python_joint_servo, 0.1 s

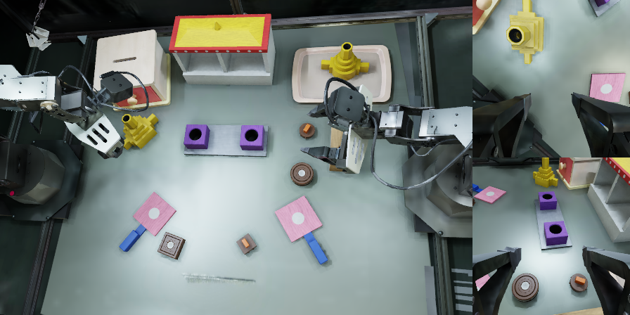R joints -14 -41 72 -4 -3 1, 65 -179 148, 19 86 -48, 98 -19 5, 64. L joints 11 -18 38 1 70 -41, 46 239 130, 1 1 -100, -61 -79 -1, 48. Camera -241 -192 854, 33 20 -92, 7 -98 -18
right.servo_j([-0.247, -0.714, 1.259, -0.078, -0.061, 0.018])
right.gripper.move(0.064)
left.servo_j([0.198, -0.310, 0.660, 0.009, 1.228, -0.723])
left.gripper.move(0.048)

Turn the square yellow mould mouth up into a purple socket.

left.servo_j([0.384, -0.286, 0.540, 0.008, 1.308, -0.492])
left.gripper.move(0.047)
